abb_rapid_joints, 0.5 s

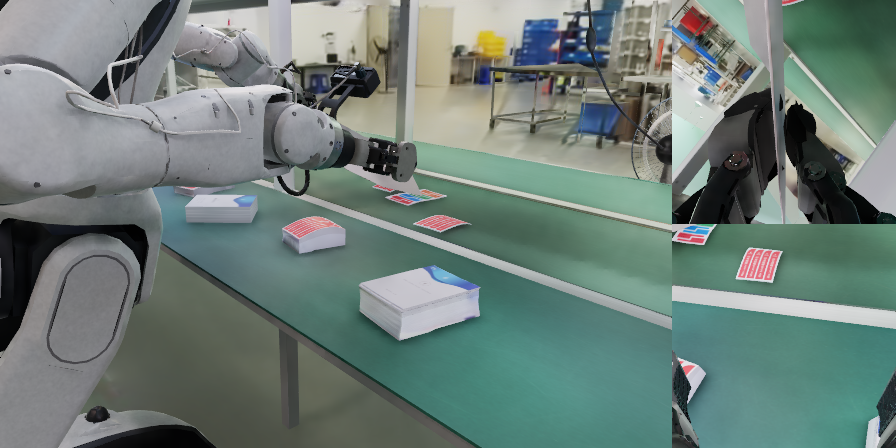R joints -129 -67 93 -137 -73 5 14, 351 -233 196, 95 17 -27, 17 -99 -1, 120. L joints 19 -44 -2 -108 102 -39 -55, 532 181 193, 80 2 -60, -48 63 -61, 2. Camera -267 -864 370, 60 73 -31, 77 -64 0
T_ROB_R: MoveAbsJ [-128.7,-67.4,92.6,-136.6,-72.8,5.0,14.3], vmax, fine, tool0;
T_ROB_R: g_MoveTo 120.2;
T_ROB_L: MoveAbsJ [18.8,-44.3,-1.9,-108.2,102.4,-39.0,-54.8], vmax, fine, tool0;
T_ROB_L: g_MoveTo 1.6;

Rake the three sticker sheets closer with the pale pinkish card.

T_ROB_L: MoveAbsJ [1.1,-40.4,-0.7,-101.5,114.6,-42.9,-19.5], vmax, fine, tool0;
T_ROB_L: g_MoveTo 0.0;
